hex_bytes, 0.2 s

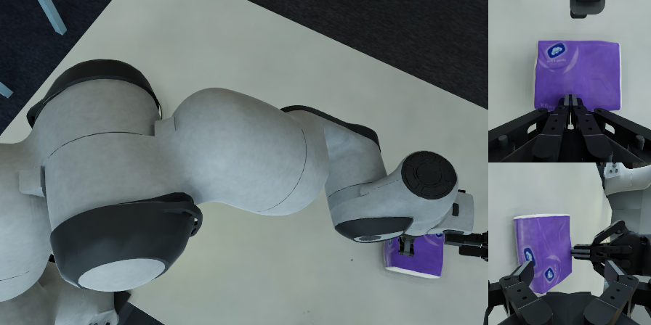R 421 819 125, -88 45 18, -43 -90 10, 85. L 324 844 155, 25 97 -5, -20 0 -98, 2. Camera 924, 0 94 34, 100 0 0

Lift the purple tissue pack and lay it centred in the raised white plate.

7FE7AB8268008008000047F07FA83C800800800FFF
